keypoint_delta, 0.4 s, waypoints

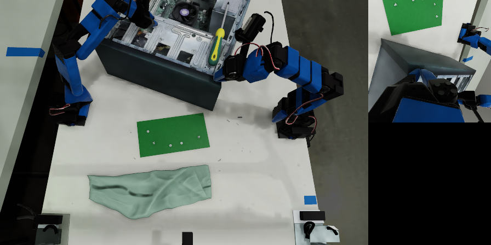R 86 495 296, -64 76 11, -77 -63 -11, 0. L -72 518 495, 44 80 42, 51 16 -84, 15. Camera 678, 3 94 34, 100 -4 0

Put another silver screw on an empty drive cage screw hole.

R501508502499500500499500500 L500499500503499496498498504
